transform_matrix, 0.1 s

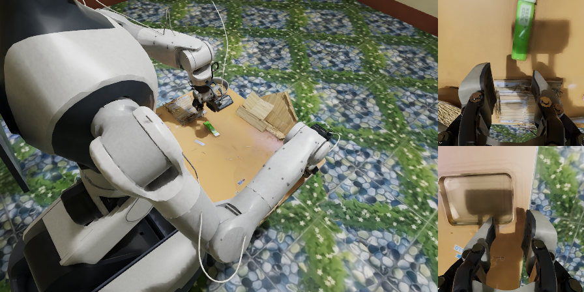R 490 -293 57, 40 12 -91, 16 -98 -6, 32. L 376 110 59, 3 -16 -99, -100 -6 -2, 43. Camera -68 -560 859, 37 50 -78, 80 -60 0
right matrix: 0.903 0.164 0.397 0.490 0.124 -0.984 0.125 -0.293 0.411 -0.064 -0.909 0.057; gripper: 0.032
left matrix: 0.058 -0.998 0.029 0.376 -0.986 -0.062 -0.157 0.110 0.158 -0.020 -0.987 0.059; gripper: 0.043

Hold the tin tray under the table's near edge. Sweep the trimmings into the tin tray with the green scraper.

right matrix: 0.909 0.170 0.381 0.491 0.129 -0.983 0.132 -0.294 0.397 -0.071 -0.915 0.052
left matrix: 0.007 -1.000 0.013 0.372 -0.988 -0.009 -0.157 0.108 0.157 -0.012 -0.988 0.055; gripper: 0.042
